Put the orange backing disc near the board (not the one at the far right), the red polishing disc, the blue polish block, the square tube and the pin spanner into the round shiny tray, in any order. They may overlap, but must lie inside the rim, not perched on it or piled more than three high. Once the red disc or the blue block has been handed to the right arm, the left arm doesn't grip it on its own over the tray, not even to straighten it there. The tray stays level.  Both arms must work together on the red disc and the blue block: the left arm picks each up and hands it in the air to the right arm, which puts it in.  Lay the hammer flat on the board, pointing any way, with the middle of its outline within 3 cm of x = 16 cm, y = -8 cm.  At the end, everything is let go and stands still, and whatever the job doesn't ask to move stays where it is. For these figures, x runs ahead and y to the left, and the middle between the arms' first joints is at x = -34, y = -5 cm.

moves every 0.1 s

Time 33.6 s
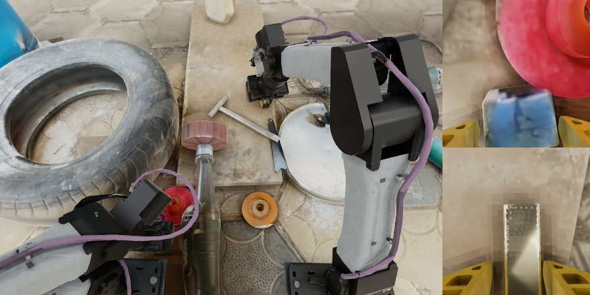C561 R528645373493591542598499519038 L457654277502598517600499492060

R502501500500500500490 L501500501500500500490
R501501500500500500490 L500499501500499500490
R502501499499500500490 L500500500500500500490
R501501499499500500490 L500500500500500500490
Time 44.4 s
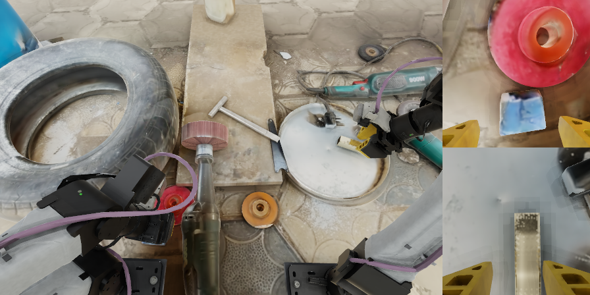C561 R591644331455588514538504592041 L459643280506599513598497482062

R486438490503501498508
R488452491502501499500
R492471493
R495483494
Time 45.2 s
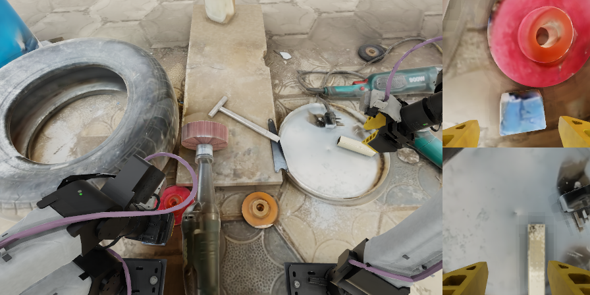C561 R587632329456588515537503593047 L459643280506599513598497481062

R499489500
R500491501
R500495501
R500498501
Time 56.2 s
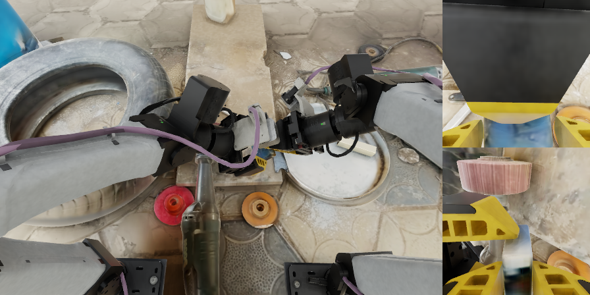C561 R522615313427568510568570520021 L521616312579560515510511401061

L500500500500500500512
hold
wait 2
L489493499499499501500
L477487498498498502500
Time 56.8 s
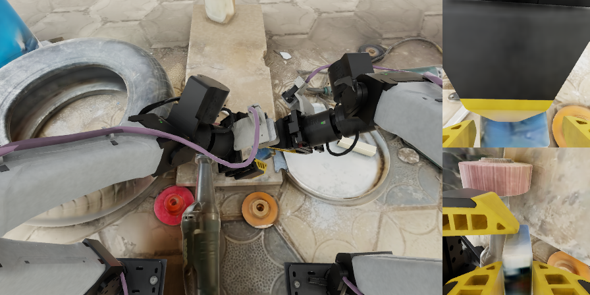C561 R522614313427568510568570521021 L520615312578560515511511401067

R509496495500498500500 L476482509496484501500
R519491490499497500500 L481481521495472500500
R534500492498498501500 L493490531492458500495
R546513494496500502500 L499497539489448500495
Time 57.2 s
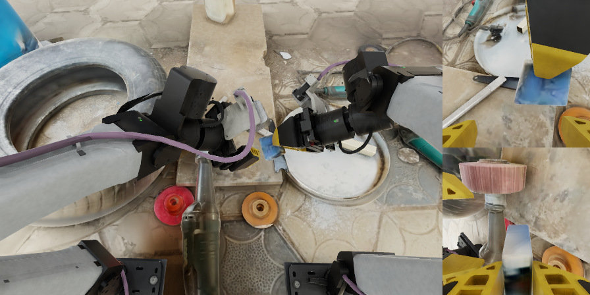C561 R529614313427568511568570519021 L515610316572562531535507407064

R554532492493502502500 L504501541488443499490
R557540491491502502500 L504502545489440498490
R558542490491502502500 L501508545488439497490
R558542490491502502500 L497513540487439497493
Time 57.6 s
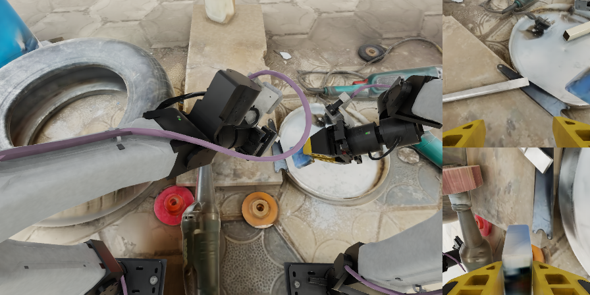C561 R549627314426566511567575504021 L519612325550568554576496435051

R554538491492501501500 L493518536486439498491
R549534491492501501500 L491520531486439500493
R534527490493499501500 L488522527486440501492
R523523490494499501500 L485524522486440502495
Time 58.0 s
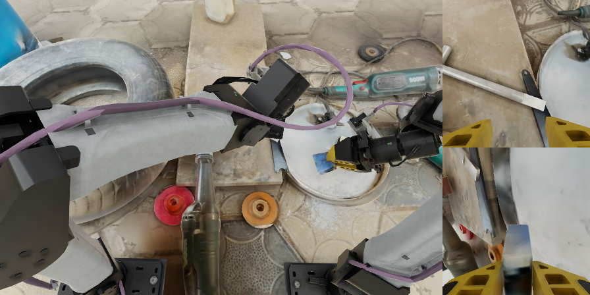C561 R565638315425565513565576496021 L522616335520576562598487484040

R510519489495498501500 L480528518486440502500
R505519490496497501500 L477530514485441502500
R501518490497497500500 L473533510485442502500
R500519490496497500500 L470533508485443503500
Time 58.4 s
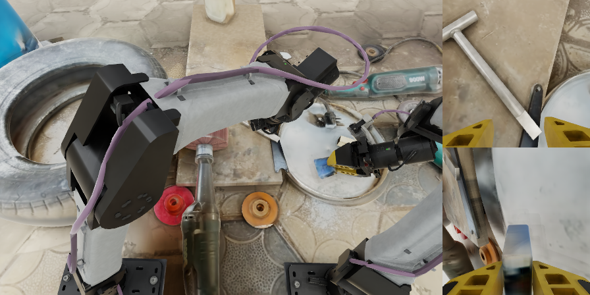C561 R567644314425565511565576495021 L524623342494585552591483538039

R500513490497498500500 L467532508486446504500
R498509488496498501500 L466531507487450505500
R498505488496498501500 L471527504489462505500
R497503487496498501500 L477523501491473504500
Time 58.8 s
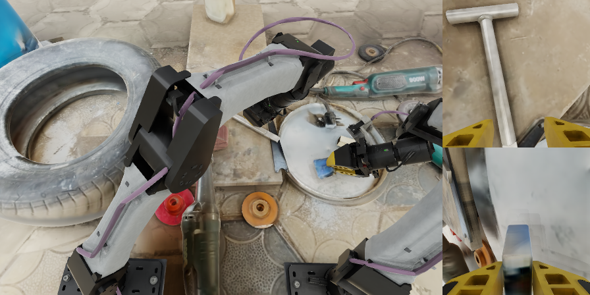C561 R567646315425565512565576495021 L520630348478590538565485574039

R497503487495498501517 L481516496493484505500
R497503486495498501517 L484511494494491506500
R498503488496498501511 L486509493495495507500
R498502490496498501500 L487510495495497507500
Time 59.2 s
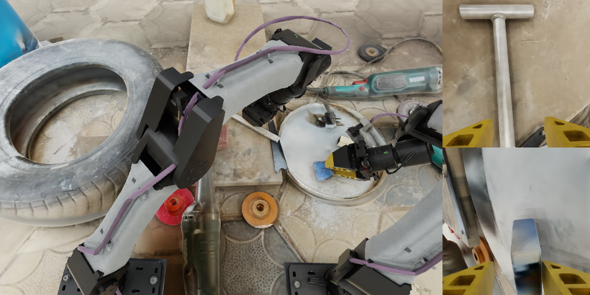C561 R567647313425565510565576495036 L519630348476591534558485580039

R498500493497499501500 L487512495495498507500
R498499495 L488512496496498507500
R505498495498499501500 L489510496496498506500
R512497495 L491505498498499504500
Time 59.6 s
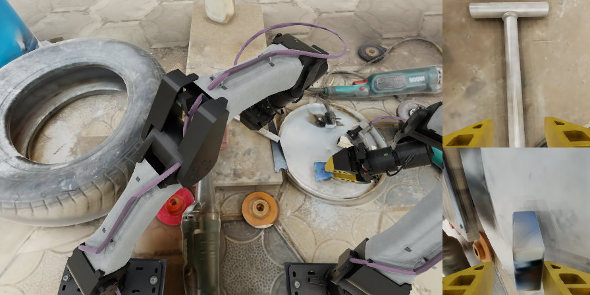C561 R567647311424565507564576493036 L517634347471591530557491582039

R520497496 L494500500
R523496499500499500500 L497497501
R521490502501500499500 L498497501
R518484504 L499498500
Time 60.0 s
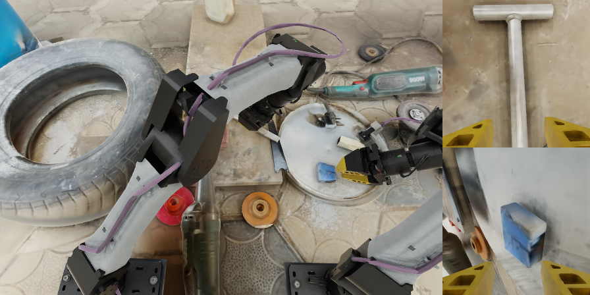C561 R574646310424565507564576492036 L516634347470591529557492582039

R502480500503503491500 L499498500
R489478496505505483500 L499498500
R467478486509510472510 L500497500
R456482486513512463510 L501496501
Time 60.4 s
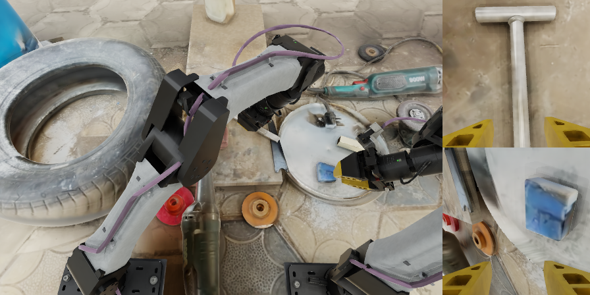C561 R565639302435575510575566492043 L516634347469591529557493582039

R450493485515517460512 L501496501
R454501490516522461507 L502496501
R456504497521526464507 L502497501
R453502502524528467500 L502496501
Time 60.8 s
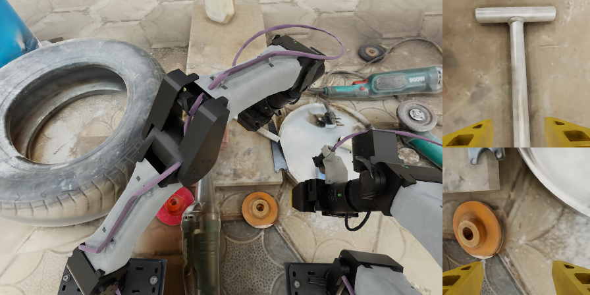C561 R544640289468592522595532501055 L516634347469590529557493582039

R450502503524525472500 L501497501
R444502501524521474500 L502497501
R448502499522515480500 L501497501
R454499502521512486500 L501497501
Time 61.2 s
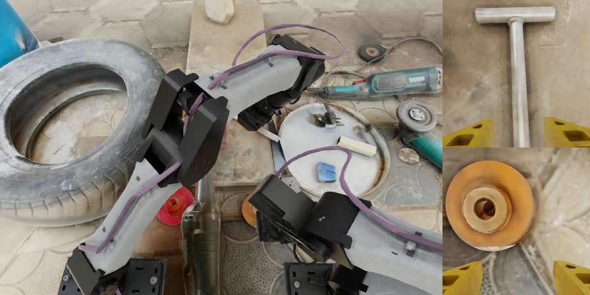C561 R530647279500596527599497510055 L516634347469590529557493582039

R466489517520514499500 L501497501
R475483525518516509500 L501499500
R481483524515513512500
R482486518512508510500
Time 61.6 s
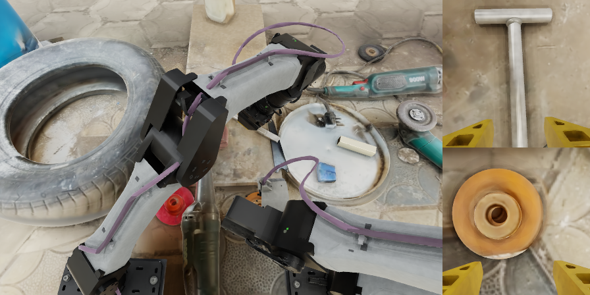C561 R527647280508593535600491501055 L516633347470591530557492582039

R482487517510506510500
R482487516509505510500
R483489513507503509500
R487492509505502507500
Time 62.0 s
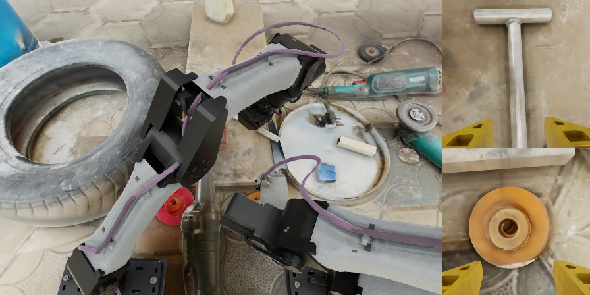C561 R524644283504591541600497497055 L516633347470591530557492582039

R493496505503501503500
R498499501
hold
hold
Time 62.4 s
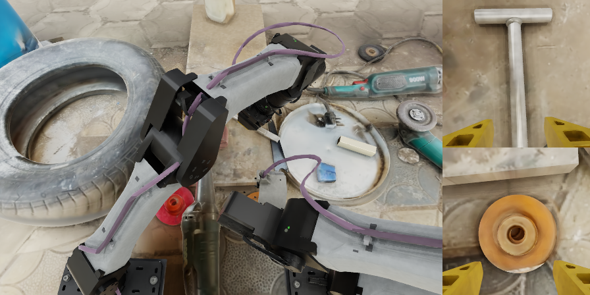C561 R522644284502590543600500495055 L516633347470591530557492582039

hold
R497507505500498501500 L499508505501500500500
R494514512501498502500 L498517510502500499500
R495520514 L495522512
R500525512 L492523513
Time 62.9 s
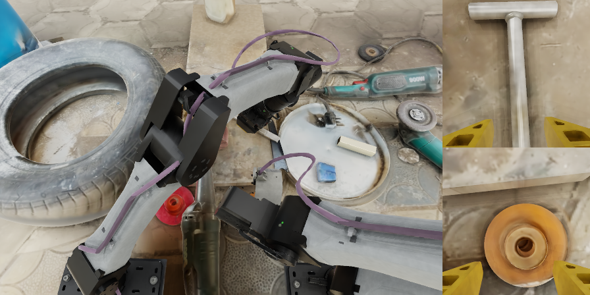C561 R521647288501590544600501495055 L515638348470590530557492581039

R504524507498498499500 L490520512501499499500
R506524505497498498500 L490518510501499500500
R504517501497498499500 L494511508
R503512498497497499500 L497506507
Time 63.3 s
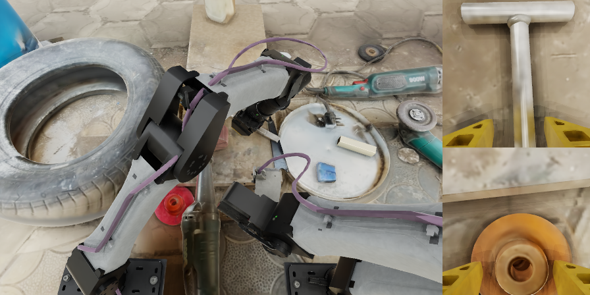C561 R522652290503590544600500494055 L512643349469590530557493582039

R502507497498497500500 L499502506
R504507496497498500500 L498502504
R505507495497498499500 L497502503
R506508494497498499500 L497502503
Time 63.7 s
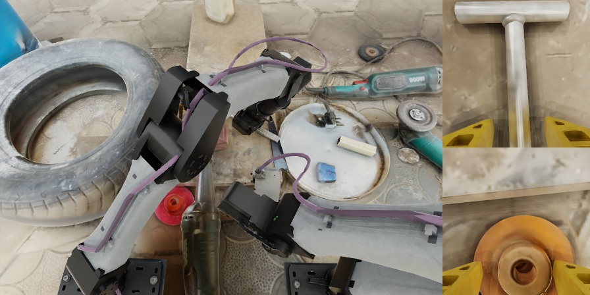C561 R522652291502589545600501495055 L513643350470590531557491582039

R505506495497498499493 L497502503500499500493
R503504497498499499493 L497502502500499500493
R500502499499499500486 L498502501499499500486
R500501499499500500486 L500502500499500500486
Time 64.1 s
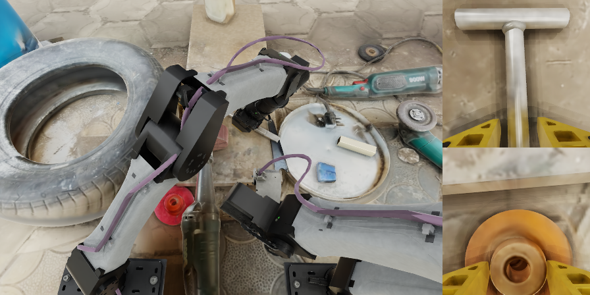C561 R522653290502590543600500497044 L512643351470590531556491582025

R500500499500500500486 L500501499499500501486
R500500499500500500486 L500502499499500500487
R500500499500500500493 L501501499499500500489
R500500499500500500493 L501501499499500500490
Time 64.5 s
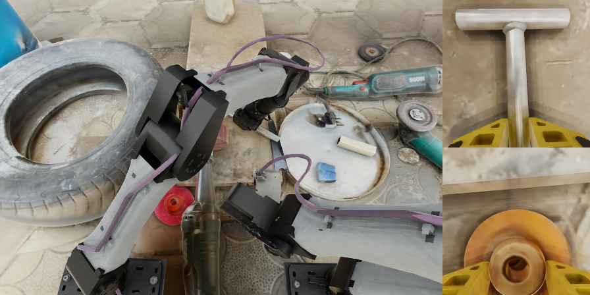C561 R522653290502590543600500497042 L512643351470590530556491582016

R501500500500500500493 L501501499499500500494
R501500500 L501501499499500500494
R504494498500501498490 L499493498499500501494
R508487497501502496490 L497486496498500502490
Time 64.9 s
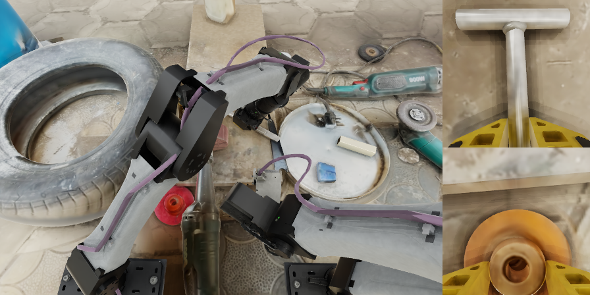C561 R523653289502590542600499497042 L512642350469590530556492582016

R508474498506502496490 L497475496
R505462501511502497490 L497466496
R497459504514502500490 L499464498500500500490
R495462506514502501490 L500466499501500499490
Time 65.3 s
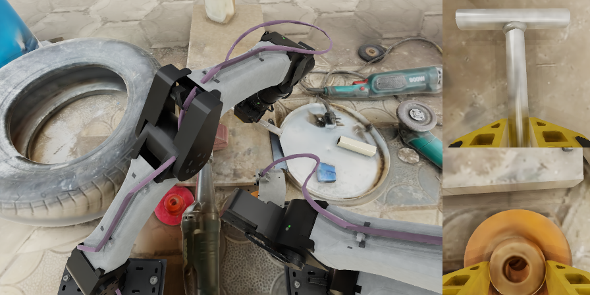C561 R522645288501587549600500499042 L512634351469590530556492582016

R499475505510503500490 L499477498
R502483506507503499490 L499484498
R503488506505503499490 L499489498
R500489507505503500490 L500490499
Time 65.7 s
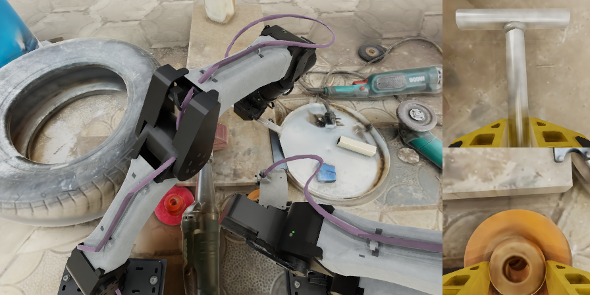C561 R523642287502586551600498498042 L512632350469590529556493582016

R498489507505503501490 L501490500
R498489507505502501490 L501490500
R498490506504502501490 L501490501
R498493504 L501490501
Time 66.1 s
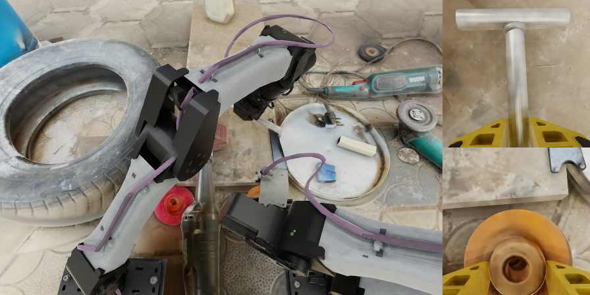C561 R523640289503584554600499496042 L512632350468590529556494582016

R499497502 L502490501
L501491501
L501493501
L501496500
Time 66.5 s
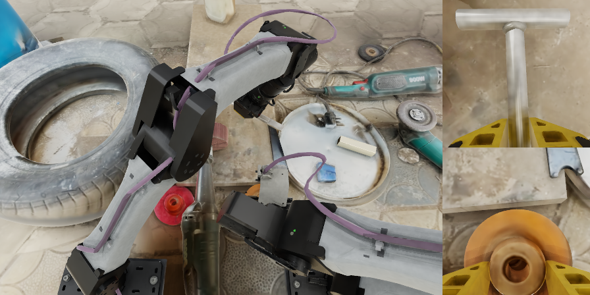C561 R523639289503583555600500496042 L512629351470590530556491582016

hold
L500503499
L500503499
L500503499
L500503499
L500503500
L500503500
L500503500
L500503499
L500503499
R511497502500498499490 L503504513500510500490
R522494504500496499490 L506506527501521500490
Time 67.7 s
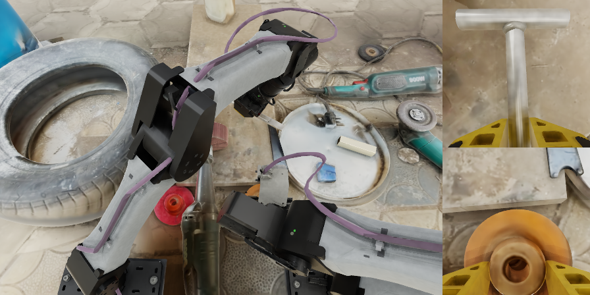C561 R523638290502583556600500496042 L513629351471591531560491580016

R539490510502495501490 L505509546502532500490
R553491513502494501490 L501512560503539501490
R561494519500494500490 L497513564503539501490
R561496524498492499490 L498515563504538501490
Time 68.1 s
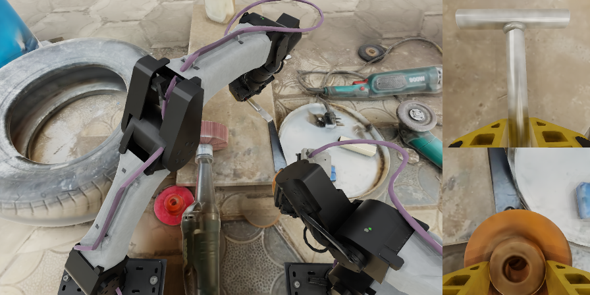C561 R543632298503579561599507486042 L510630366483590539581491557016

R562504527494492498490 L501520548503530501490
R559508530493491499490 L506525536502523500490
R556508535494491501490 L509528523502514499490
R557502544498492501490 L510529516502508499490
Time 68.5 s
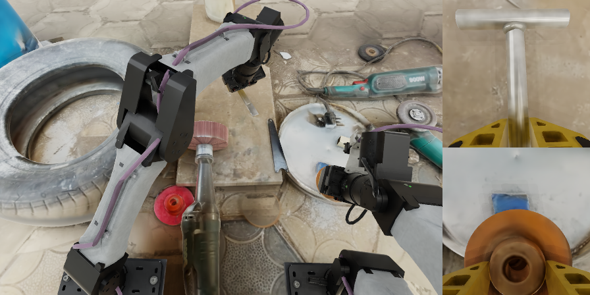C561 R569639302511590543596501473042 L509634375490590542591492540016

R554501550503494500490 L508529512502504499490
R552503549505497498490 L504533508
R538507540506498497490 L503530506
R527509531506499498490 L503524506
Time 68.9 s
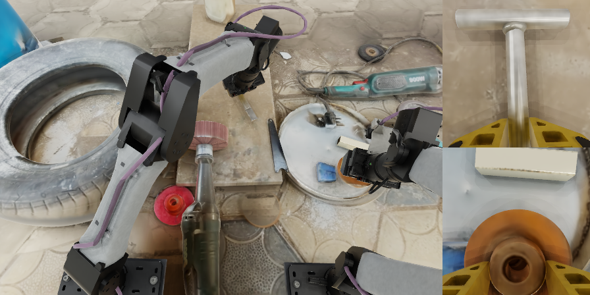C561 R584644312512592537595499470042 L509639375490590542592493538016

R515510522507498499490 L504515509
R510511517507498499490 L505512509
R504512513506498500490 L504513508501501499514
R500515507505497501490 L503513506500500499514
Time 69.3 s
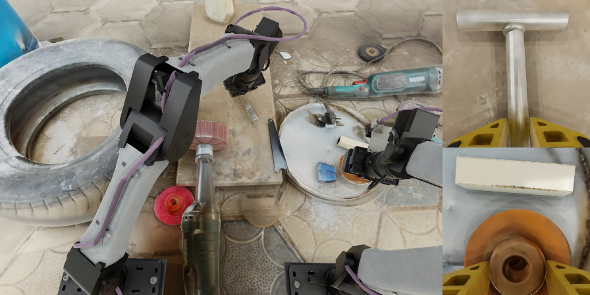C561 R587649315514591539595498470042 L510640376491590544592491538022

R498512503503498502490 L501510504500500499512
R498507502503498502490 L500505502
R499501504504498501490 L499493500499500500500
R498500503504498501490 L497486497497501501500
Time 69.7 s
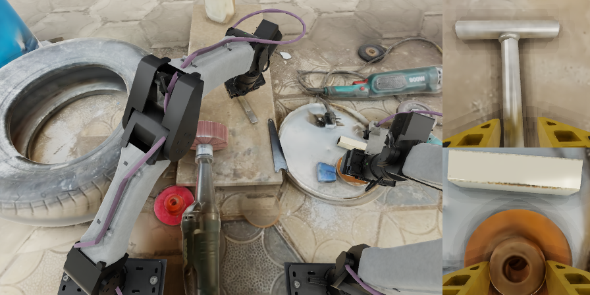C561 R587651315514591539595498470042 L511641378492589545592490537029

R498501502503498502514 L495472490498504502500
R497501501503498502514 L491463483498508503500
R498501501502498502511 L481450464498514504500
R497501500 L474431452500518504500
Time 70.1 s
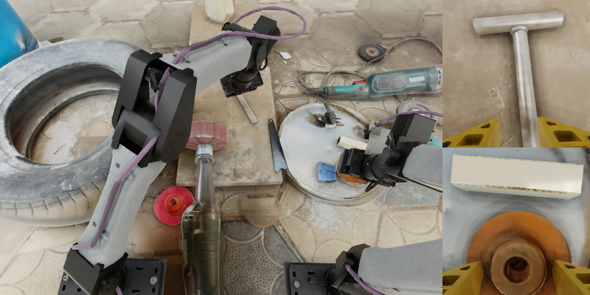C561 R587651316513590541596500471055 L507636371491591541595496530029

R496495497499499502500 L471418445502521503508
R496490493498500502500 L473417447505523502508
R491479495499499501500 L473433441504524503508
R487469499501499500500 L471449434501525504500
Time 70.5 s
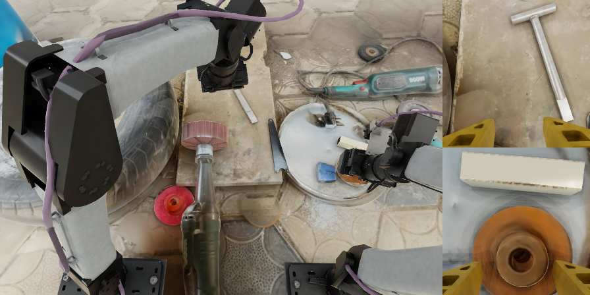C561 R586648315511590541596501472055 L497612354498589546600497509038

R469466506505495499495 L472466426500526504505
R452467511508491498495 L473474422501527502500
R438473512509491499492 L473488417501527501506
R434481508508493500495 L476495417501527500500
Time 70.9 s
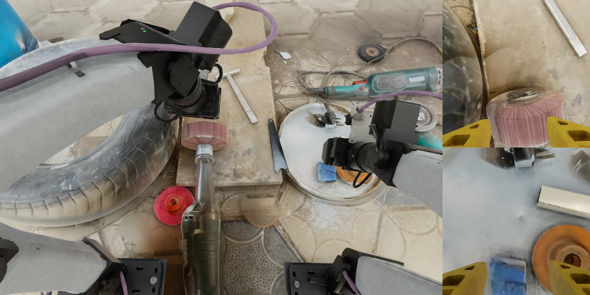C561 R569637320505585553599501488047 L486605330506589545599500486045

R433488507507494500494 L478507418501528500506
R435491509508495500500 L479515420501529500500
R442493511508496499500 L479528423501532499505
R449495513509497499500 L479536428501536499500
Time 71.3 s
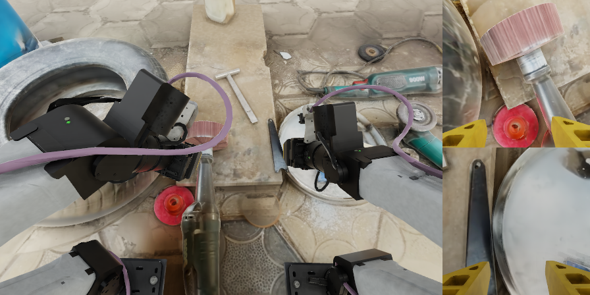C561 R545636322495582558600502505043 L476611305518588543591501459051

R463498510507499498500 L480548439502541498500
R473498509506500499500 L482555448503546497500
R488494509505503499500 L482559464504541497500
R496493509505504500500 L486558474505539496500
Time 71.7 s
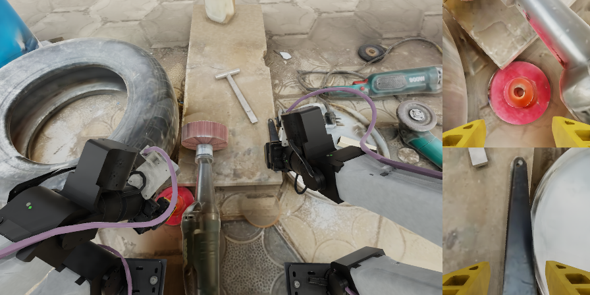C561 R536638322493581559599500511043 L465630290531588535574501433052

R501493508504504500500 L492546483502529496500
R501492508504504500500 L495535488501521496500
R501493507503504500500 L504516494503515495500
R501494506503504499500 L508506497503511495500
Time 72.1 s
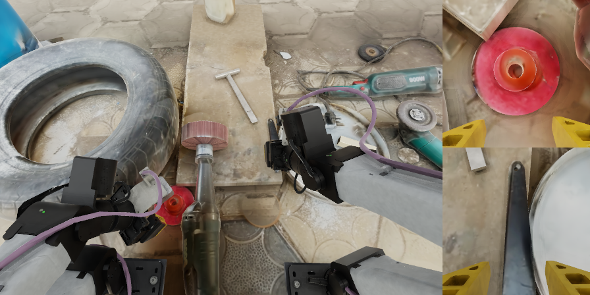C561 R536637323494580560600500509043 L461642287536589528563499422052

R500494506503503500500 L509500498504508495500
R499495505 L508499498502505496500
R499495504 L507500496501503496500
R499497502 L506501495500502496500
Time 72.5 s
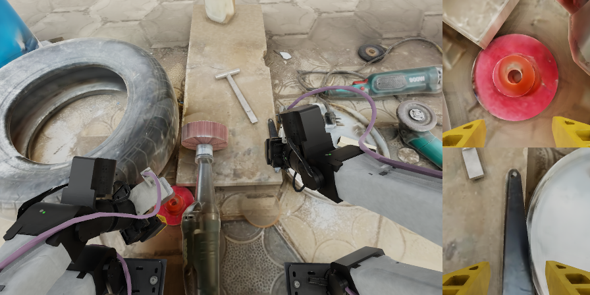C561 R536636324496578562600500507043 L462641287538588529560501420052

L505501496500502497500
L504501496
L502501498
hold
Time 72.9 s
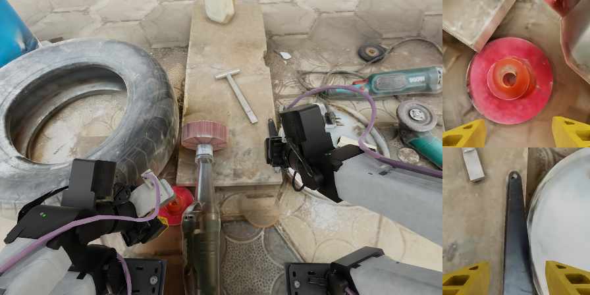C561 R536636324496578562600500506043 L463641286541587529558500419052

hold
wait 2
R498506507501498500500 L506503511503500499500
R496511514502497501500 L512507523506500497500
R496518516502497501500 L513513525505500498500
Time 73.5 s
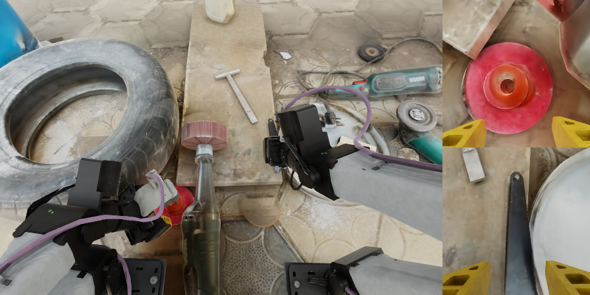C561 R535638326495578562600500507043 L465644287542586527556499417052

R497519515502498501500 L511514526505499498500
R499519512501498500500 L507514522504499499500
R501521508500499500500 L504515517503498500500
R502515504 L502509513503498501500
